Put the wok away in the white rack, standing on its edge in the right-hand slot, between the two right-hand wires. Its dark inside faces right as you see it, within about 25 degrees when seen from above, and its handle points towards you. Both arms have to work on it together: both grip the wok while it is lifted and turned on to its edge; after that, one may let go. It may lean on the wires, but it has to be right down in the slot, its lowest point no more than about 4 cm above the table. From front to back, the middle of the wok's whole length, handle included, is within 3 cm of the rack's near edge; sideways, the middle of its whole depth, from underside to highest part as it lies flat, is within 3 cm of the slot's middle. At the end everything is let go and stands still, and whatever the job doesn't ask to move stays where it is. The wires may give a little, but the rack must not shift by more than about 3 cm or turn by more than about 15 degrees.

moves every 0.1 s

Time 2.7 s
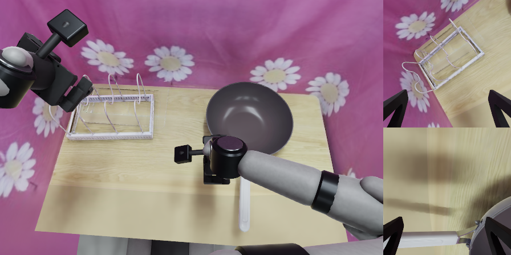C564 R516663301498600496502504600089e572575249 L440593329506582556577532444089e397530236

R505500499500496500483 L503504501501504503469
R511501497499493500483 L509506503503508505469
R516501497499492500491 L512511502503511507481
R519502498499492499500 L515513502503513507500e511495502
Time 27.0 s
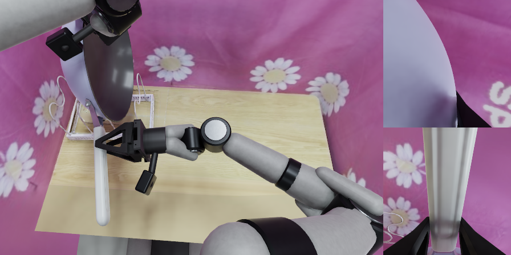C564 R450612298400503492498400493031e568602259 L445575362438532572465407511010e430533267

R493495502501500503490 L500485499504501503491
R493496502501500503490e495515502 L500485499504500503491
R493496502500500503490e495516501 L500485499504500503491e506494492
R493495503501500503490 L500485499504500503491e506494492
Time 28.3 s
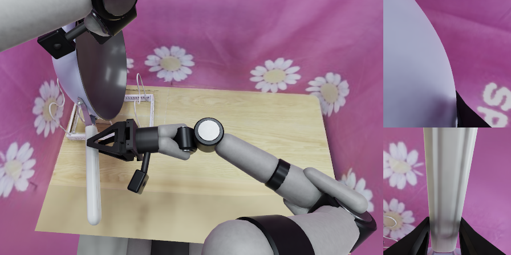C564 R446611298400499492501400491031e565607260 L443572362437528572469405509010e430532265

L503493500
L502496500
L501497500
L501497500
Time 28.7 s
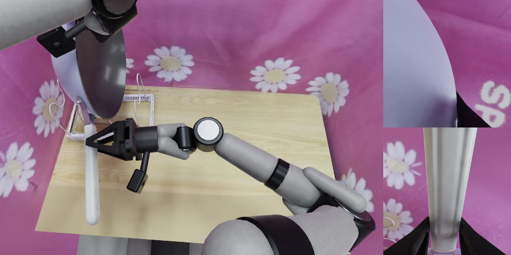C564 R446610299400499492502400491031e565607260 L443572362437527573469405508010e430531265

L501498500
hold
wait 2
R499507501 L499505501
R497512502 L497511502
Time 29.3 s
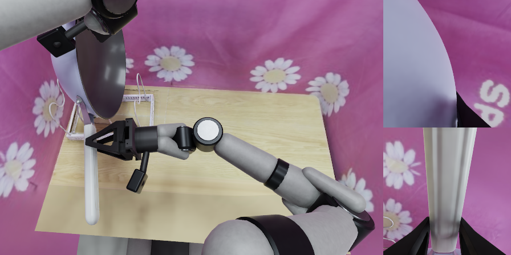C564 R446610299400498492503400491031e565608260 L443571362437527573469405508009e430531265

R497518503 L495516502
R497520502 L494521502
R499516502e495516497 L495517502
R500515502e496516495 L497517503
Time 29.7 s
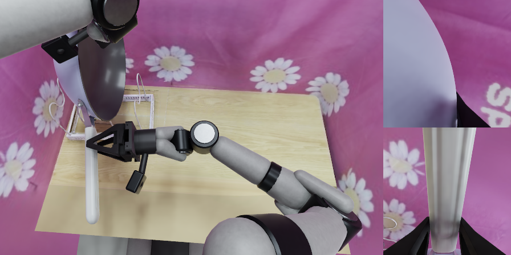C564 R444615299400497492504400491031e563613260 L443575363438526574469405507009e429532266

R501517502 L498518503
R501520502498500498490 L498522504
R502520502 L499523504
R501519502e495516494 L499522503498500501492
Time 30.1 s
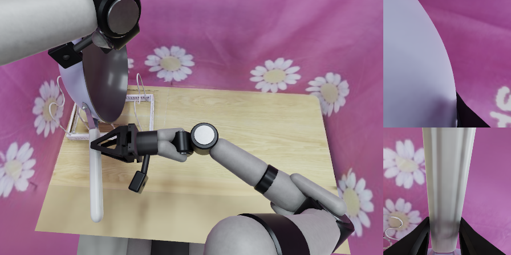C564 R444620300400498492503400492031e561617259 L442581364437527573468405507009e429534268

R501516502e495517493 L500519503
R503516501497500499490 L501519504497500500492
R505515503 L502520505
R507516504 L503521506497499500492
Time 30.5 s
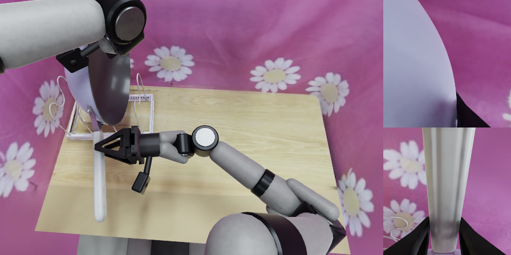C564 R445623301400497492504400494031e560621258 L444586365437528573469405509009e430536270

R507516504498500498490 L504520506
R507516503e497513493 L504520505
R507516504498500498490e496516491 L503521505497499500492
R506517502497500499490 L503522505497499500492
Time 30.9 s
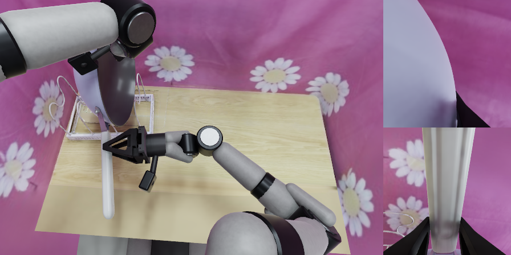C564 R448627302400497492503400495031e559624256 L446591367437529572468406510009e432539273

R506516503 L502522505497499500492
R505516503498500499490 L501521505497499500492
R504516503 L500520505
R503516503498500498490e493513495 L499521505497499500492
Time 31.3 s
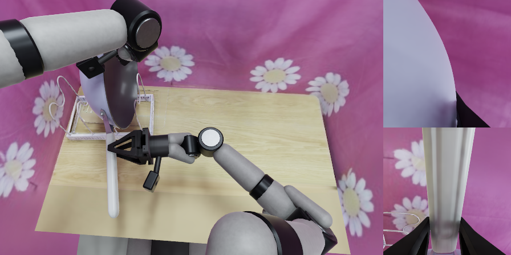C564 R449632303400497491503400497031e558627255 L447596369437530571468406512009e434542276

R503516503498499498490e492515494 L499522505497499500492
R503516502497499498490 L499523505497499500492
R502516502497500499490 L499523504496500500492
R503516502 L500522504496500500492
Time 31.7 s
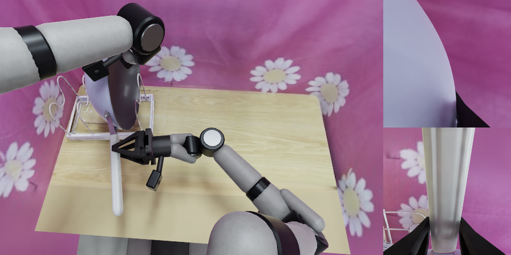C564 R450636305400497491503400500031e556631254 L448602371436532570468406514008e435546279

R503515502498500499490 L500521504497499500492
R503516502498499498490e492512495 L499522503497499499492
R502515502498499499490e490514495 L498522503496499500492
R501516501497499499490 L498522504496500500492
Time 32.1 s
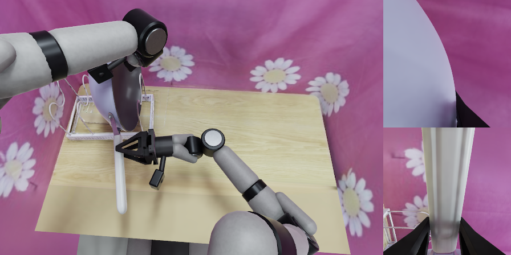C564 R451640306401497490503400502031e553634253 L448607373436533569468407515008e437549282

R501516501 L498524503496500500492
R502516501 L499523503496500500492
R502515501498500498490 L499522503497500500492
R502513500e491511495 L498520502497499499492
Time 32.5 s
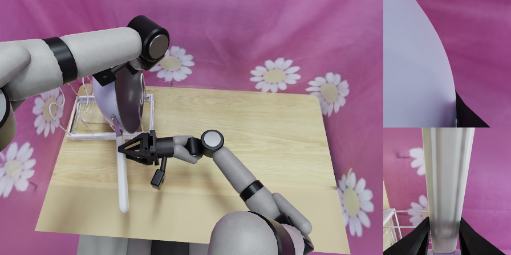C564 R452644307400498490502400504031e551636253 L448613374436535568468407517008e438553284

R502512501498499499490e490512495 L497519501497499500492
R500512500 L497518502497500500492
R500509500 L498516501497500500492
R501509499 L499515500
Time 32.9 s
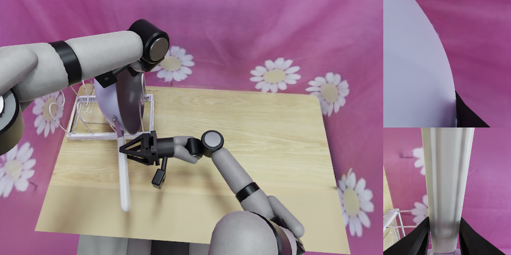C564 R451647308401498490502400505031e548639252 L447616375436536568468407518009e438556285

R501510499 L500514500
R501511499 L499515499
R501511499e491509495 L499515499
R501511498e491510495 L499514499
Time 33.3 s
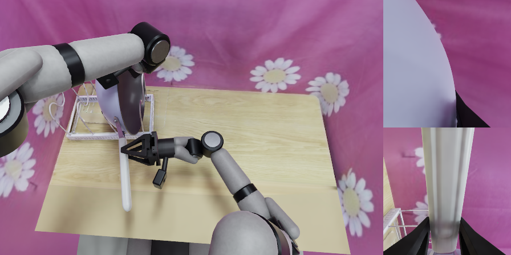C564 R452649308401497490502400505031e546641252 L448618376436536568467407518009e438557286

R501510498 L499514499
R501510499 L498515499
R501510499 L499514499
R501509499 L499514499
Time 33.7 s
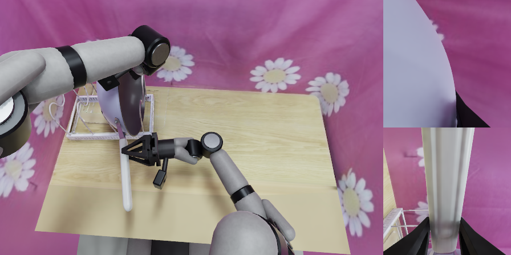C564 R451651308401497490502400505031e544642251 L447620376436536567467407518009e439558286

R501508499 L499512499
R502508499 L500512499
R502509499 L500513499
R502510498 L500514499
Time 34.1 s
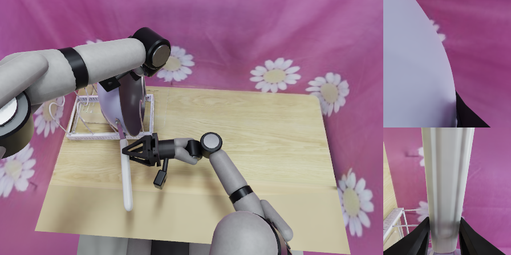C564 R451652309401497490503400505031e543643251 L447622376436536567467407518009e439559286

R501510498e493506496 L499515498
R501509498e493506496 L499513498
R501507498 L499512498
R501506498 L499510498
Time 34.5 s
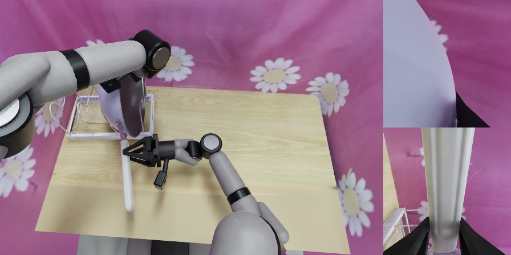C564 R452654309401497490503400505031e541645250 L447623376436536567467407518009e439560287

R501505498 L499509498
R501505498 L500509498
R501504498 L500509498
R502504498 L500508498
R502503499 L500505499
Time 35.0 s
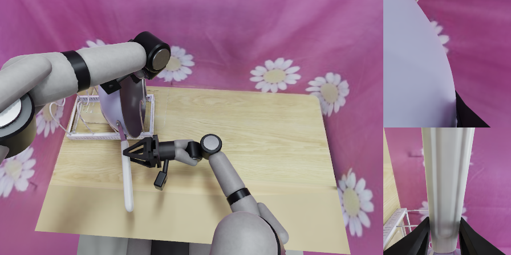C564 R452655308401497490502400505031e541645250 L447624376435536567467407519009e439560287

R501501499 L500504499
L500503499
L501502499
L501502499
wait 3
R500500500500500500529 L500500500499500500521
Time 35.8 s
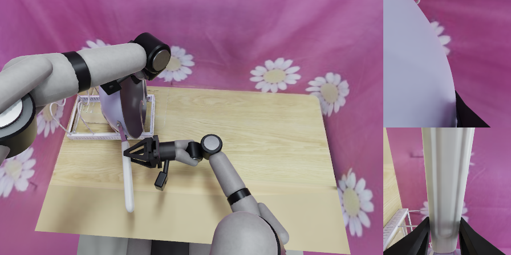C564 R452655308401498489501400506031e541645250 L447625376435537567468407520010e439560287

R500500500500500500529 L500500500499500500521
R500498501500500501526 L500500500500499500517
R498496503500501502507 L502508498
R499496503 L501508498
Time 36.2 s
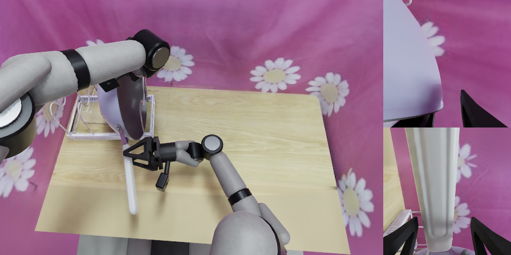C564 R452656307401500488500400506057e542645250 L446623377435535567469407518027e439560287

R499497502 L501507498
R499498501 L502505498
R505498502500500501532 L505501495500500499535
R512498503500500500532 L508496492500500499535
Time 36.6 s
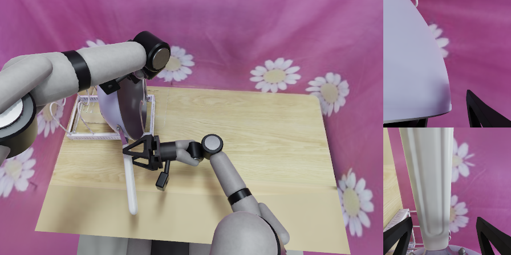C564 R453656308401499489501400505078e542645250 L447625375434537566468407520049e439560287

R515500502499500500520 L509493492500501500522
R516501500 L509489494501501501505
R514500501 L508490494
R512500501 L506492494
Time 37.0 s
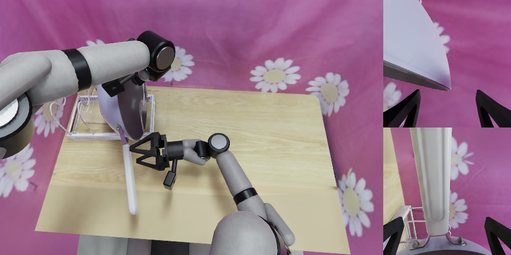C564 R458656309401499489501400506089e544643250 L450622372435537566467408520061e440558286

R510499501 L505491495501500500528
R509498500 L505491496501500500528
R508497501 L504490497501500500517
R508497500 L504491497
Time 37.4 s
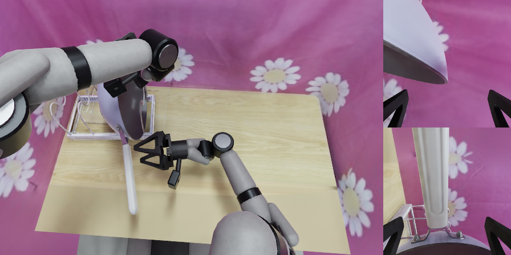C564 R461655309401499489500400506089e545643250 L452620370435538566467408520088e440556285

R507497500 L504492497
R507498500 L503492497
R506497500 L503493497
R505497500 L503493498
